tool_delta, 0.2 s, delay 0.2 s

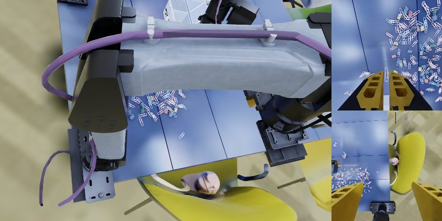R 338 322 166, 44 89 12, 23 2 -97, 93. L 312 526 485, 4 96 -27, -99 0 -12, 6. Camera 626, 34 84 43, 93 -38 0

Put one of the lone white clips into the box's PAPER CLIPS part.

R500500500 L437503464498484500497
